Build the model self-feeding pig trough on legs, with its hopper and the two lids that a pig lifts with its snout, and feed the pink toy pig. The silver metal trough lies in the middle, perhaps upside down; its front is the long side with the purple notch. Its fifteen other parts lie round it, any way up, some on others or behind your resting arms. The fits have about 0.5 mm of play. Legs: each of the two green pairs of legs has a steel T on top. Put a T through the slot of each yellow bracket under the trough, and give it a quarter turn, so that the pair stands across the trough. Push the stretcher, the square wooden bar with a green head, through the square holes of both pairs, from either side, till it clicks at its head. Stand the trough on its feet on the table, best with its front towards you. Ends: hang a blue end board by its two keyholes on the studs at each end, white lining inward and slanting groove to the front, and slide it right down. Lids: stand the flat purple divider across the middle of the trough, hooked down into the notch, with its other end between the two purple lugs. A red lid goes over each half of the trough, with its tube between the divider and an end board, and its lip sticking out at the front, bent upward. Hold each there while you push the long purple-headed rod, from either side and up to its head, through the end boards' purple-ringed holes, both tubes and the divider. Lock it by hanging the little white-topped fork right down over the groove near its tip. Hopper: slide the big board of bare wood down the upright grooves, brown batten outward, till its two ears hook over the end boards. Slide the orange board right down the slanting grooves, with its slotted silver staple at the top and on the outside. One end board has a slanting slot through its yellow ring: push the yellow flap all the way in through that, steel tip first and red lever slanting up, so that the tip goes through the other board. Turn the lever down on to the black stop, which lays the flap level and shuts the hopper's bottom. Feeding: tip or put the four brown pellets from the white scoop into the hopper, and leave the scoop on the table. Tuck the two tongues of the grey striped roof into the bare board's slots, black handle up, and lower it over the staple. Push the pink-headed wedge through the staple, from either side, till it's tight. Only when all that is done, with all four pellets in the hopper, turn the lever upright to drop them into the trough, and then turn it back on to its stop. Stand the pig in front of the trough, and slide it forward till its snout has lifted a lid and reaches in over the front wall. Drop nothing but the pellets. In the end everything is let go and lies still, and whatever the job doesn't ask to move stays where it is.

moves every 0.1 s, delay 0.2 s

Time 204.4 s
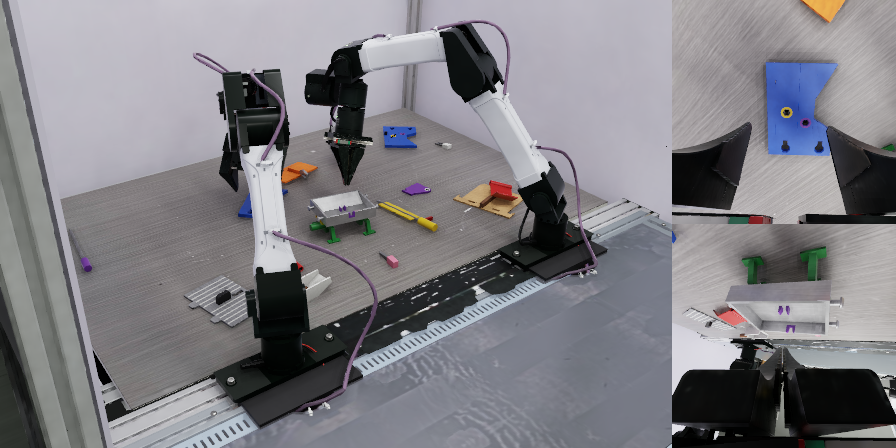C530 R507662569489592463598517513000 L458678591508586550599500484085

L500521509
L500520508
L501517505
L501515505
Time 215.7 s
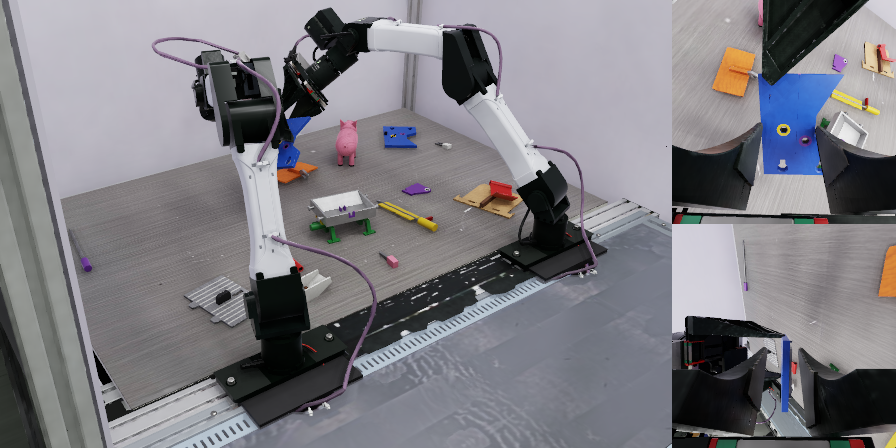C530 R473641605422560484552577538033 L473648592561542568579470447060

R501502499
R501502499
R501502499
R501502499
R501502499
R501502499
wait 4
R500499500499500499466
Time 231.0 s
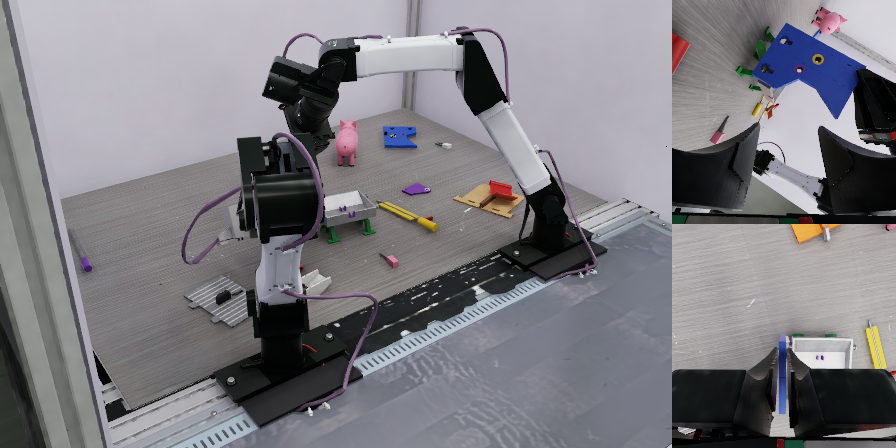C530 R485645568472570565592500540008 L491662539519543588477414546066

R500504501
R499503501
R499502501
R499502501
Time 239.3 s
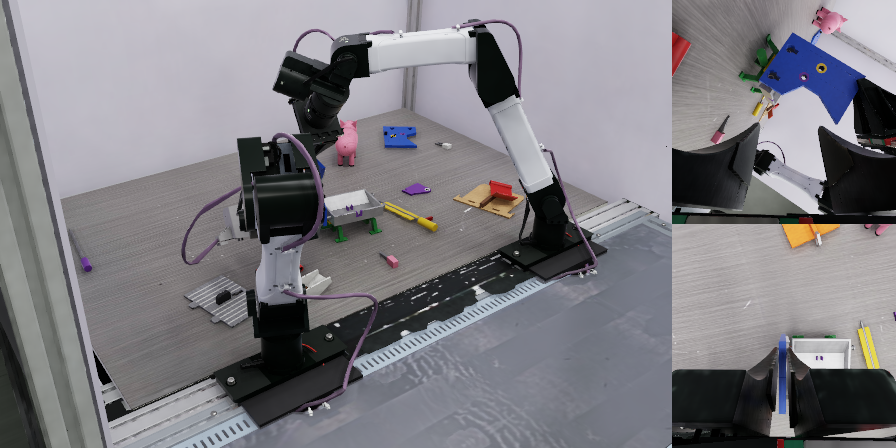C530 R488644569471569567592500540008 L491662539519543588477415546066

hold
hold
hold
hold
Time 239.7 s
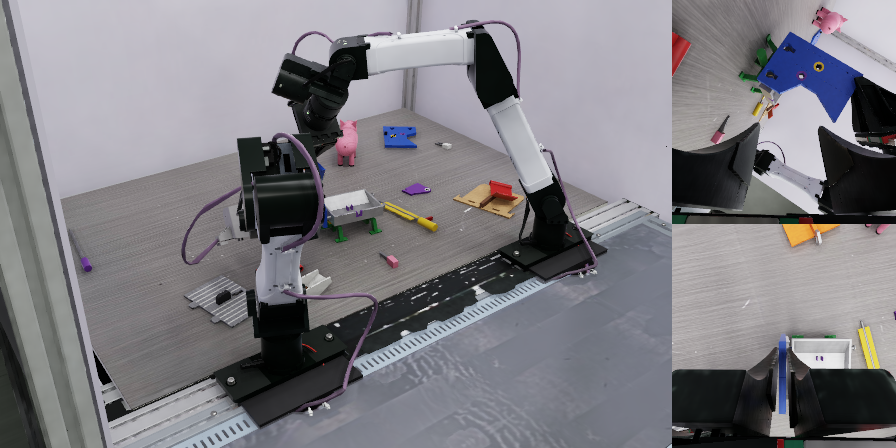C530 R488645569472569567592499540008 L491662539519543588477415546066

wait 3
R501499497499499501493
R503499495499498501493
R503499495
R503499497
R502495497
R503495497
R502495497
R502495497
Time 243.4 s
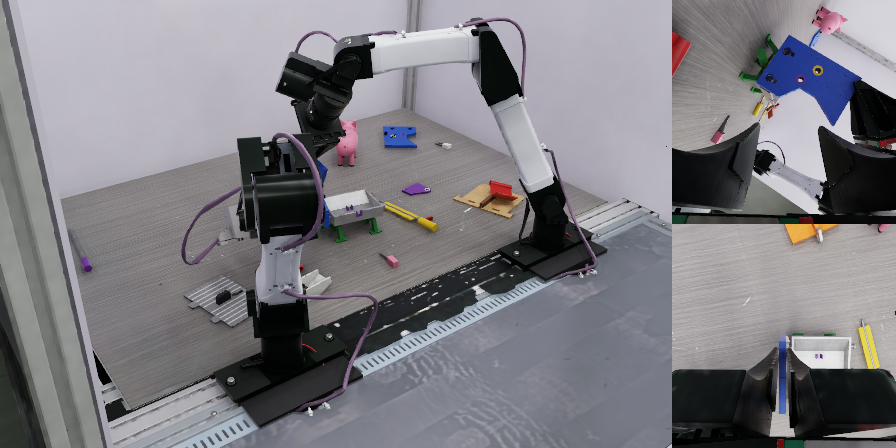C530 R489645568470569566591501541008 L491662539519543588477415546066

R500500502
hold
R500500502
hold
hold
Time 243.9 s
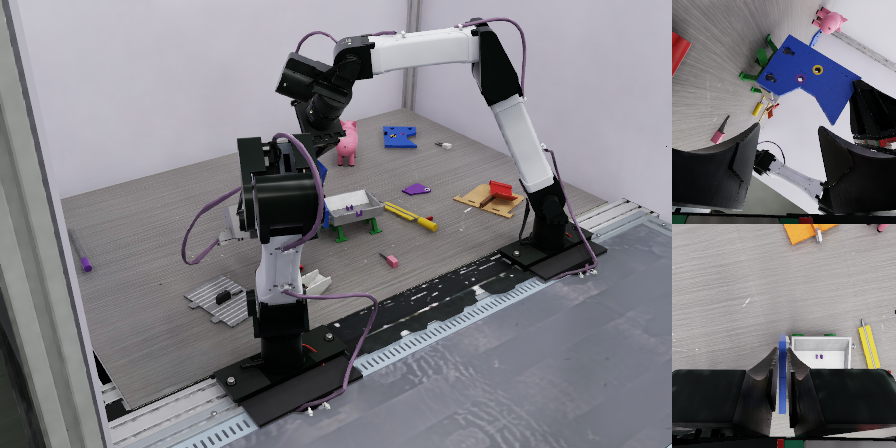C530 R489645568471569566592501540008 L491662539519543588477415546066

hold
hold
R500501500
R501500500499499499493
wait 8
R503500501
R504500501
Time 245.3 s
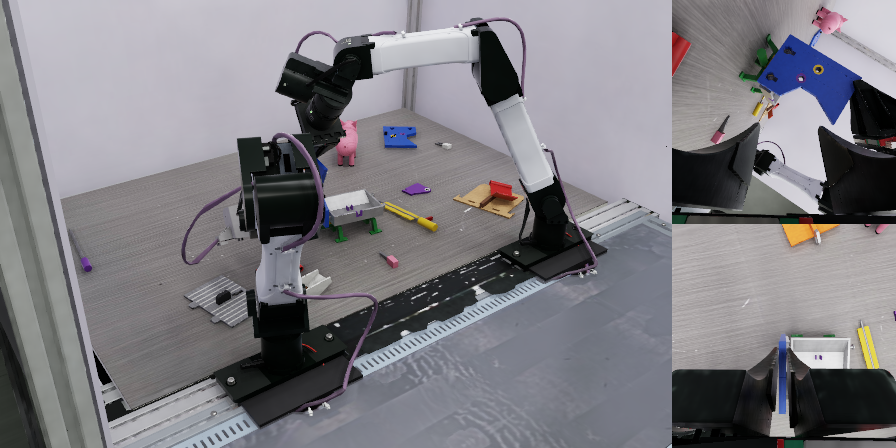C530 R489645569471569567592500540008 L491662539519543588477415546066

R507500502
R510500503
R511499504
R511496504
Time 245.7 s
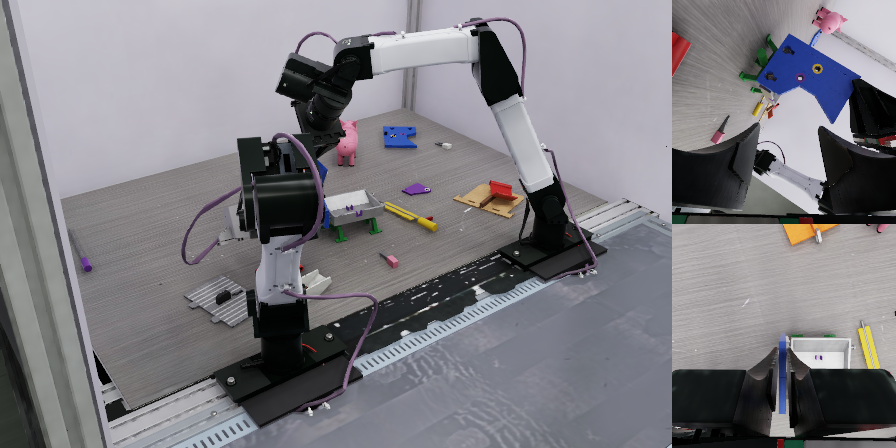C530 R489646569470569566592501540008 L491662539519543588477415546066

R508492502
R506490501
R506490500
R506490500
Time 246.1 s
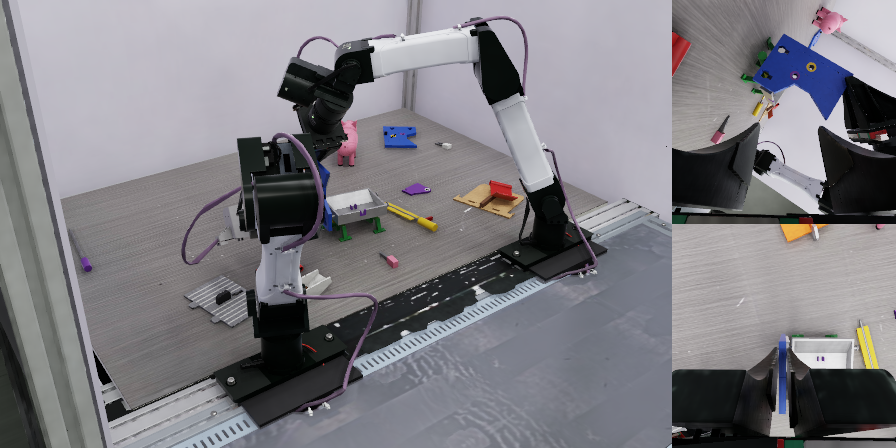C530 R490648570472570566592499540008 L491662539519543588477415546066

R505490500
R504493500
R502497500
R501502500
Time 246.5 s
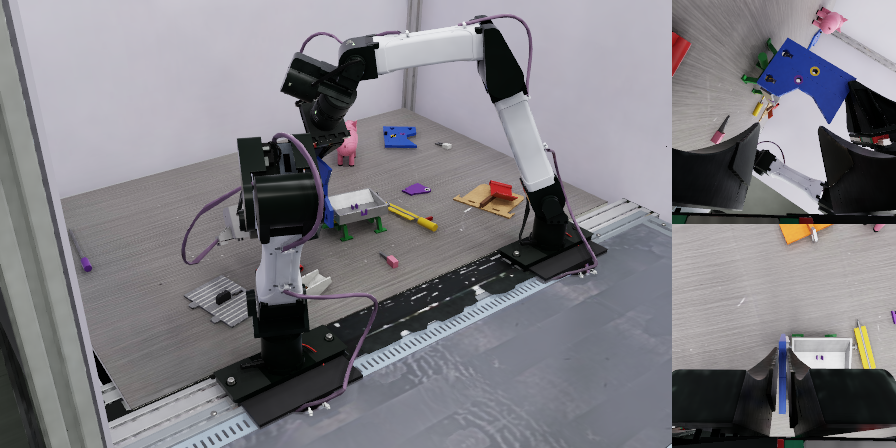C530 R492644570470569566591500541008 L491662539519543588477415546066

R500503499
R500503499
R500503500
R500503500
R500503499
R500503500
R500503500
R500503500
R500503500
R500503500
R500502500
R500502500
hold
R500502500
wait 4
R497501498
R495501496
R495500496
R496499496500499501493
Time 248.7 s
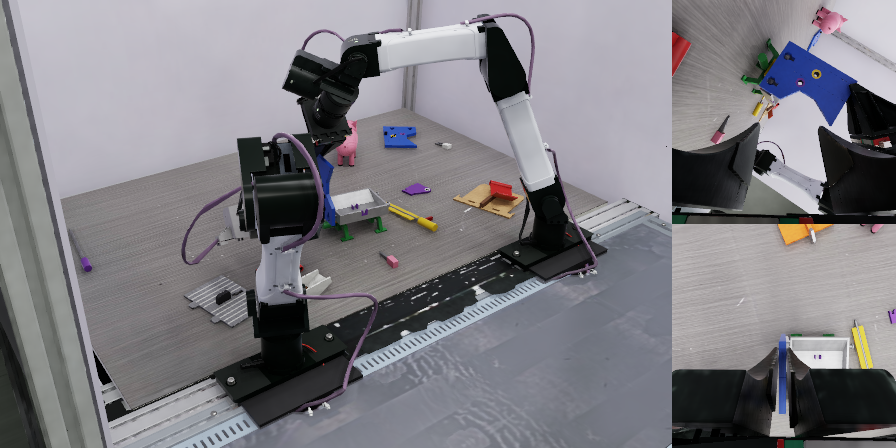C530 R492645570471570566591499541008 L491662539519543588477415546066

R497500497
R497500498
R497500498
R497500498
R497500497
R497500497
R497500498
R498500499
R498500499
R498500499
R498500499
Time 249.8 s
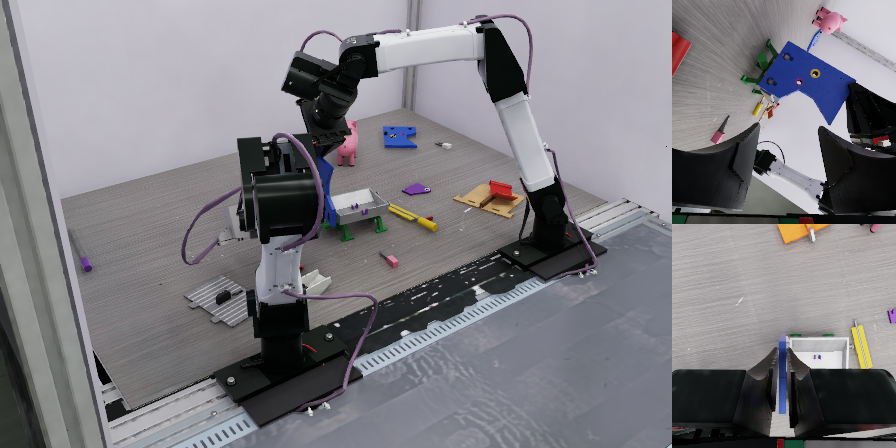C530 R492645570471570566591499541008 L491662539519543588477415546065

R498500499
R500500500
R502501502
R504502504500500500493
R506502506
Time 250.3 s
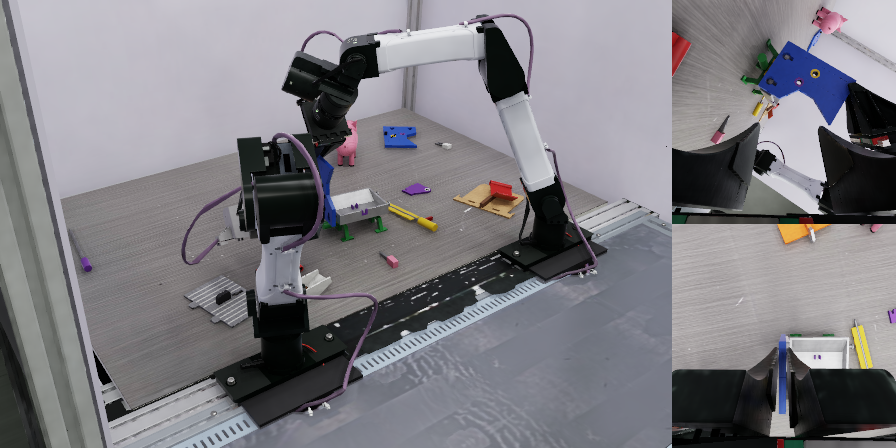C530 R492645570471569566591500541008 L491662539519543588477415546065

R507503506
R507504505
R506502504
R505500502500498497493
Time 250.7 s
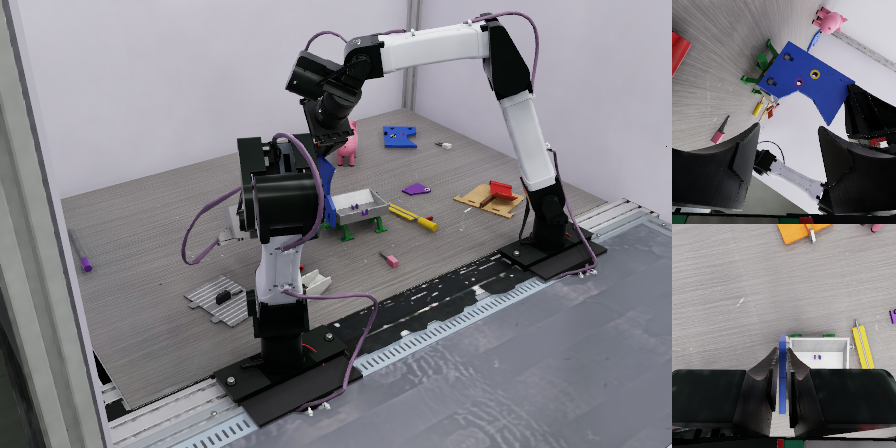C530 R493645570469569566591502541008 L491662539519543588477415546065

R505501502500498497493
R505501502500499497493
R505501502500499497493
R505501502500499497493
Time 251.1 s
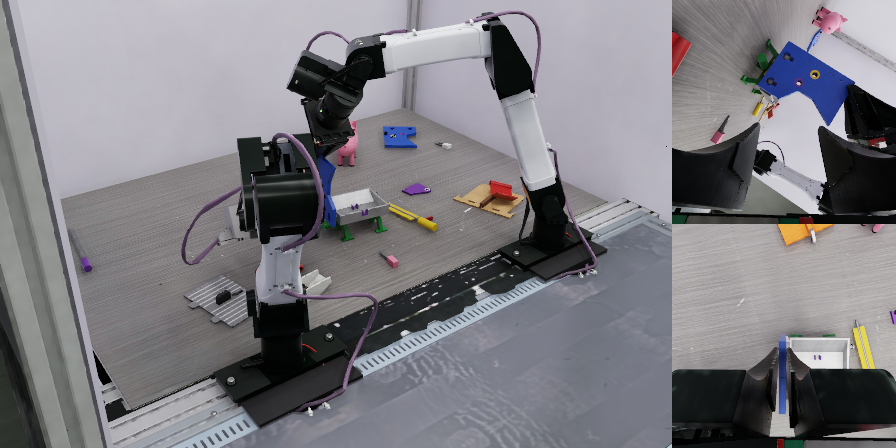C530 R493645570469569566591502541008 L491662539519543588477415546065

R505501502500499497493
R505501502500499497493
R505500502500499497493
R505500502500499497493
R505501502
R505500502
R505500502
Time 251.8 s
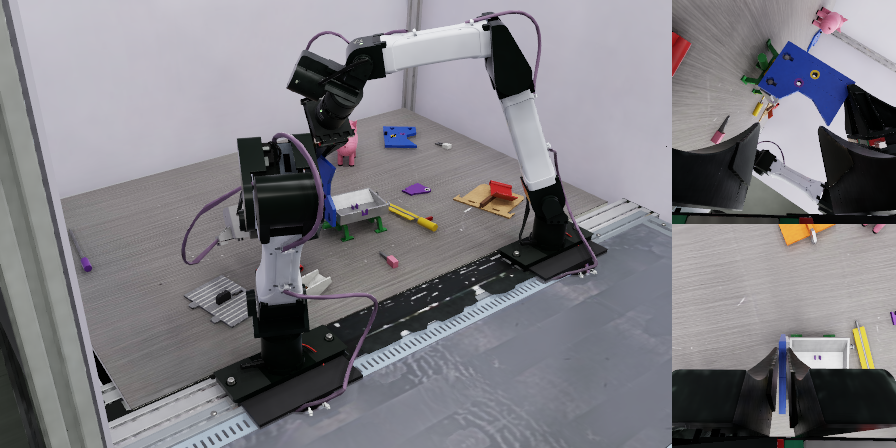C530 R493645570468569565591502542008 L491662539519543588477415546065

R505500502
R505500501
R504500501
R504500501
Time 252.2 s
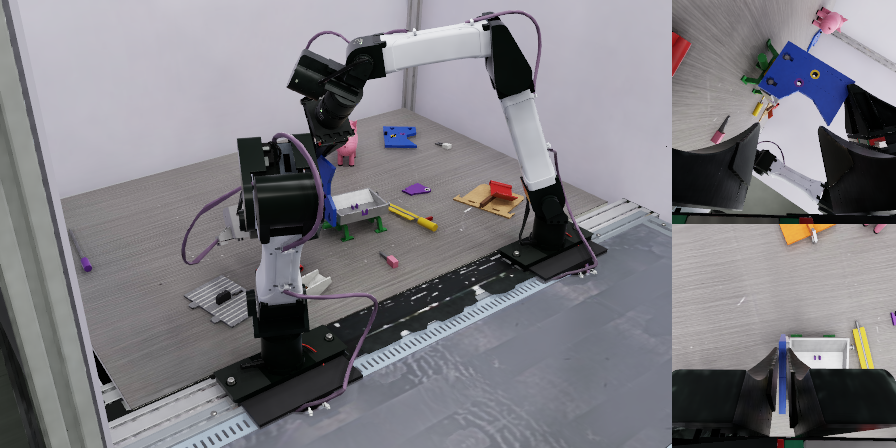C530 R493645570468569565591502542008 L491662539519543588477415546065

R504500501
R504500501
R503500501
R503500500
hold
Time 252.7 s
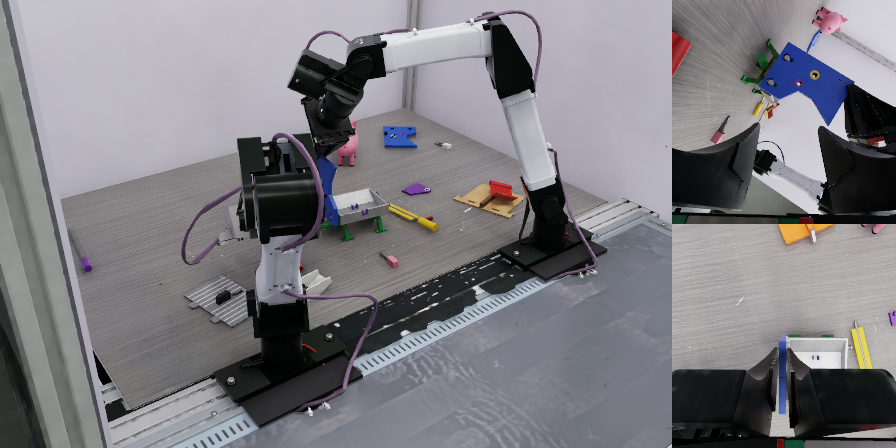C530 R493645570469569565591501542008 L491662539519543588477415546065

hold
hold
hold
R497498499
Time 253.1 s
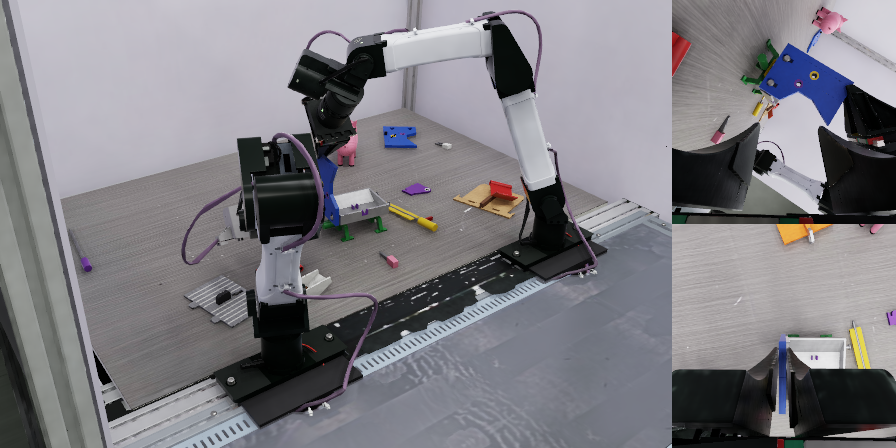C530 R495646570470570565591499542008 L491662539519543588477415546065

R492495499500500504493
R491494499500500505493
R491494499500500505493
R489495497500500505493
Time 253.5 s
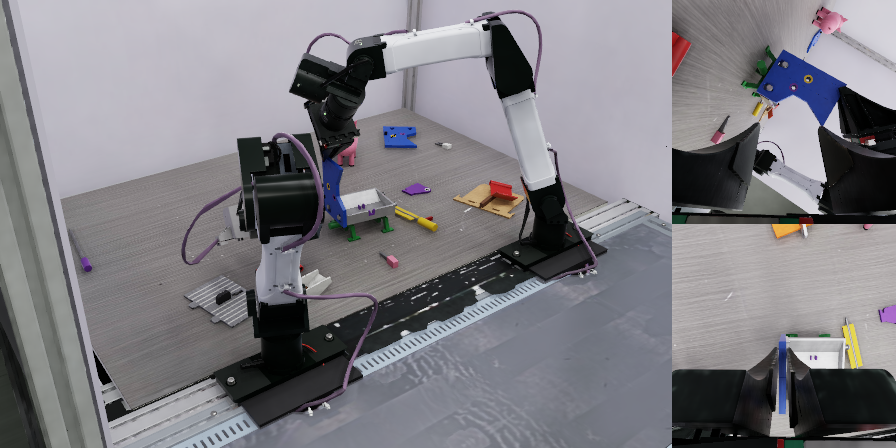C530 R496646570472570565591496542008 L491662539519543588477415546065

R488495495500500504493
R486495494500500504493
R484495495499500504493
R481495495499500505493
R479495494499500506493
R481494495499500508493
R484492497500501509493
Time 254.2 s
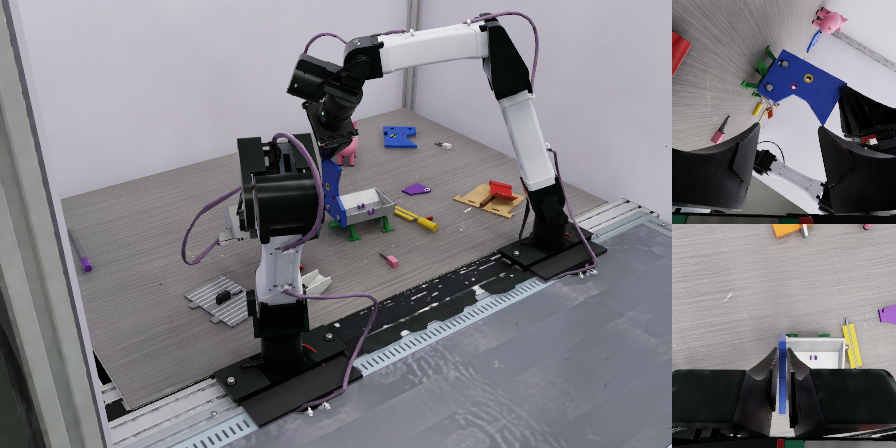C530 R495647570473571565591495542008 L491662539519543588477415546065

R486491497500500510493
R488490498500500511493
R490490498500500511493
R491489498500501511493
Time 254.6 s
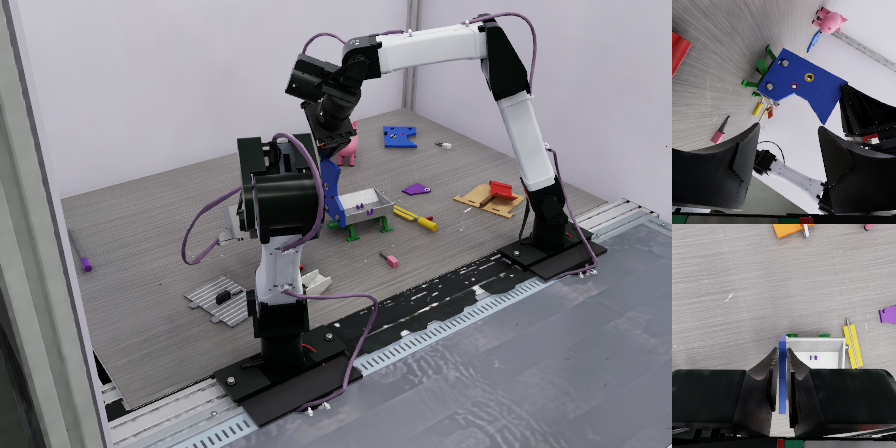C530 R495647570473571565591495542008 L491662539519543588477415546065

R490489498500501510493
R489489498500501509493
R489489498500501509493
R489489498500500509493
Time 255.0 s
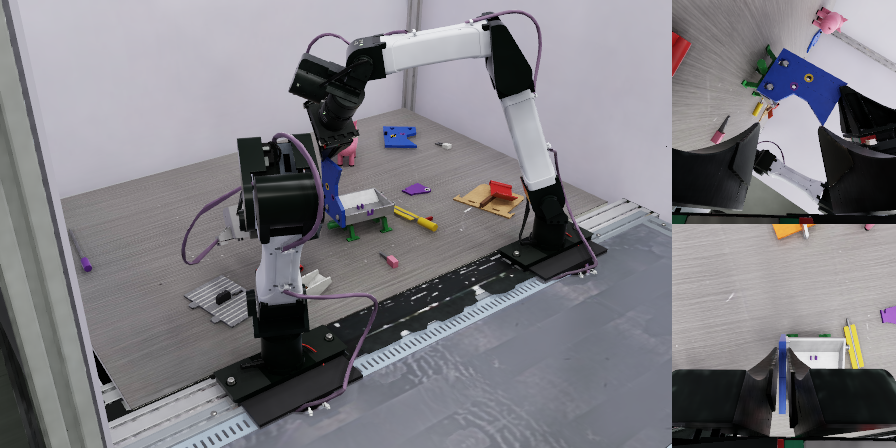C530 R496646570472570565591497542008 L491662539519543588477415546065

R489489498500500509493
R489489498500500509493
R489489498500501509493
R489491498500501508493
R490494498500501506493
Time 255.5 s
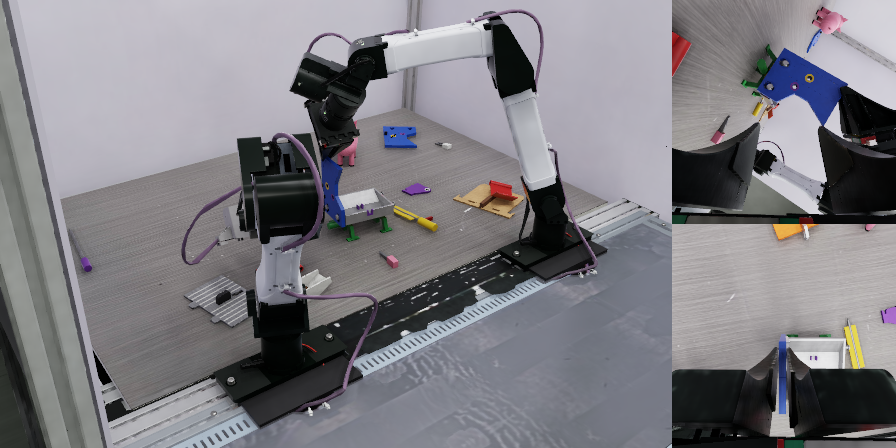C530 R496645570470570565591499542008 L491662539519543588477415546065

R493497498500500504493
R495498499
R498499499
hold
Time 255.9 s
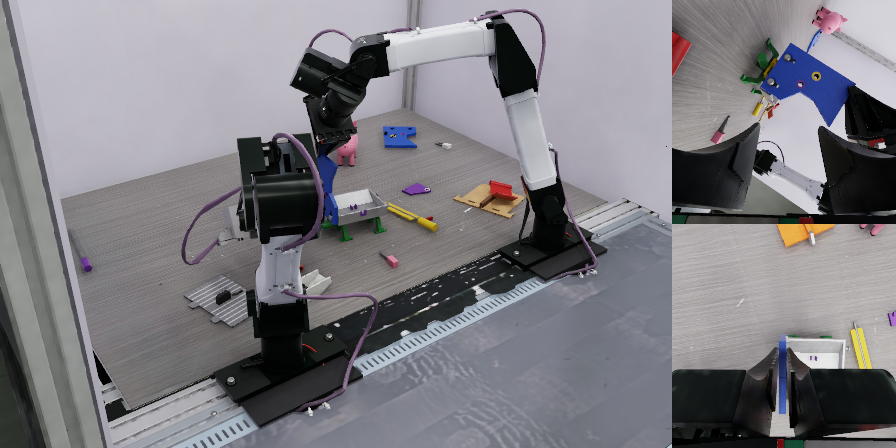C530 R493644570467568565591503542008 L491662539519543588477415546065

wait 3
R500501499
R498502497500500498493
R496502496
R495503496500500497493
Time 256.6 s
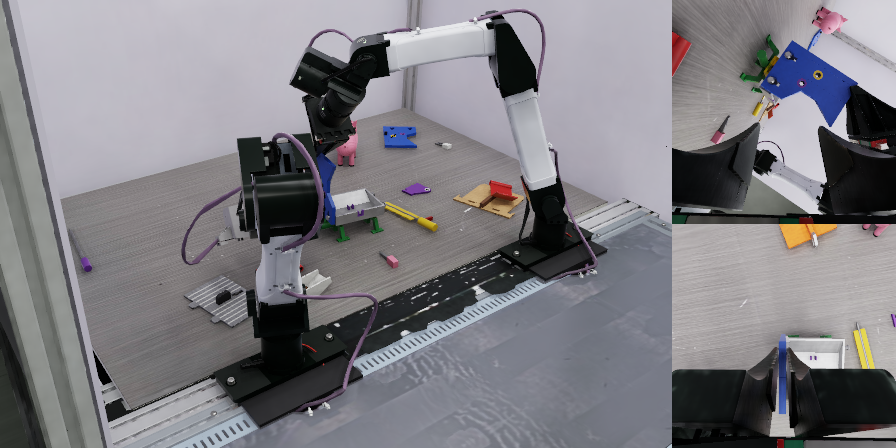C530 R493644570466568566591504542008 L491662539519543588477415547065

R493504496500500496493
R493507497500500495493
R493509498500500494493
R494509498500500494493
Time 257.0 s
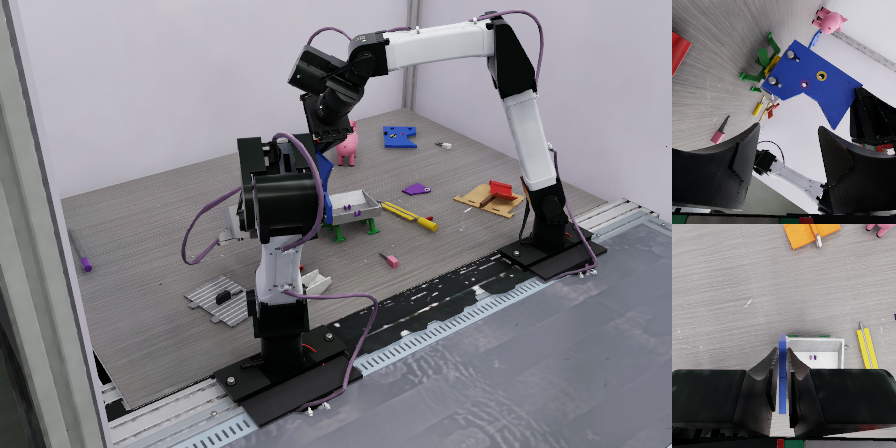C530 R491643568465567565590505543008 L491662539519543588477415547065

R496507499500500495493
R498506500500500496493
R500506500501500496493
R501506501501500496493
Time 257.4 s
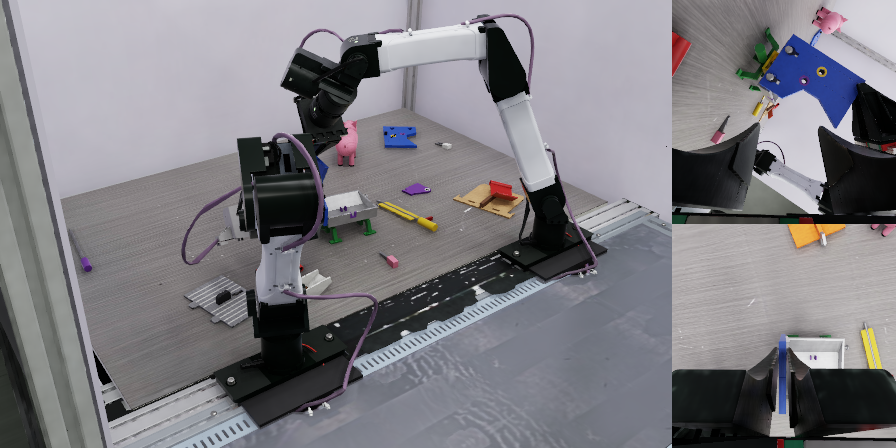C530 R489643568466568565590504543008 L491662539519543588477415547065

R501506501501500496493
R501506501500500496493
R501506501500500496493
R501505501500500496493
R502504501500500497493
R503504501
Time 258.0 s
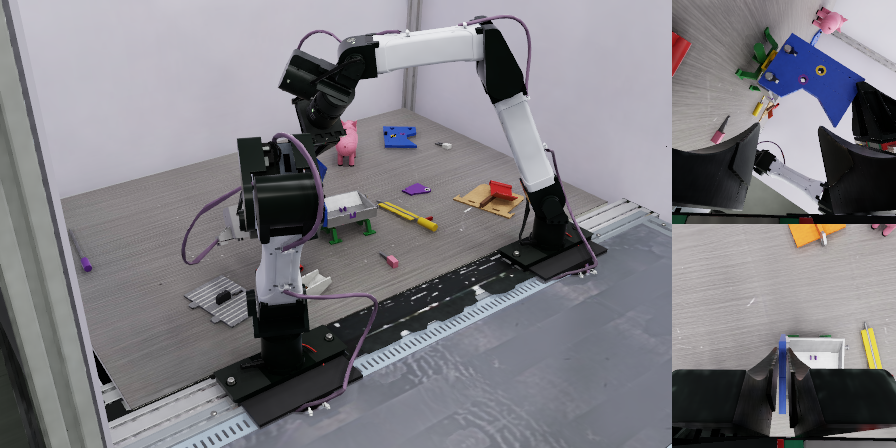C530 R488644568467568565590503543008 L491662539519543588477415547065

R503504501
R503503501
R503503501
R503503501
R503503501
R503503500
R503503500
R503503500
R503503500
R503503500
R502503500
R502503500
R502503500
R501503500
R501502500
R501502500
R501502500
R500502500
R498501499
R496501498
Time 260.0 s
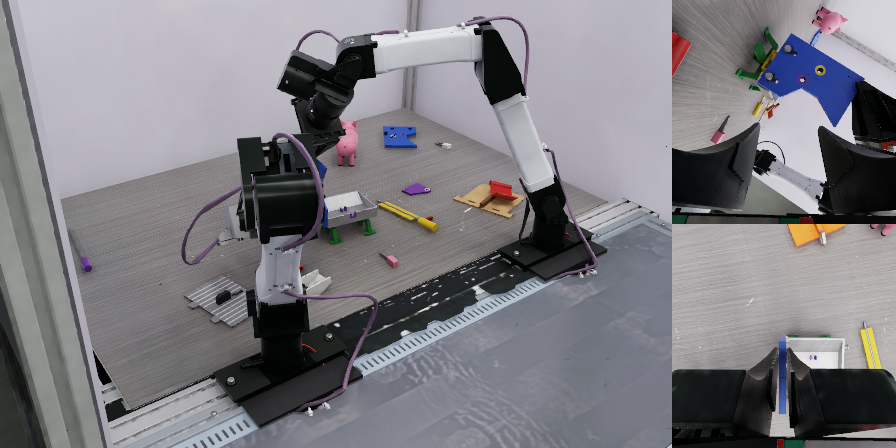C530 R489644568468569565591502542008 L491662539519543588477415547065

R495499498500500499493
R493496497
R492493497
R491491496
